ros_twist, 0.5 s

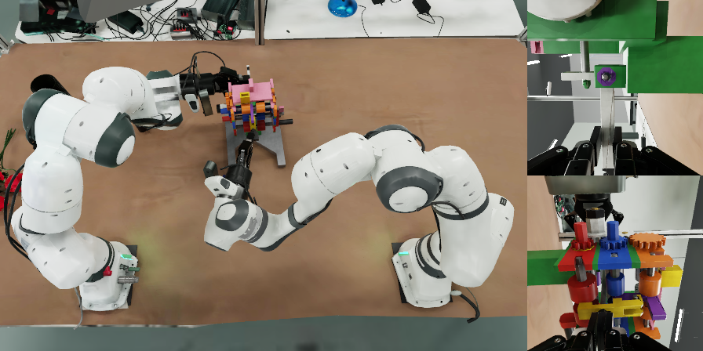R 337 40 264, 97 -25 -1, 0 -1 100, 11. L 578 57 239, 11 -99 -2, -1 2 -100, 14. Camera -177 3 1172, 39 0 -92, -1 -100 0

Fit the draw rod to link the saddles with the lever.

right_twist: {linear: {x: 0.000, y: 0.000, z: 0.000}, angular: {x: 0.00, y: 0.00, z: 0.00}}
right_gripper: {position: 0.000}
left_twist: {linear: {x: 0.000, y: 0.000, z: 0.000}, angular: {x: 0.00, y: 0.00, z: 0.00}}
left_gripper: {position: 0.000}
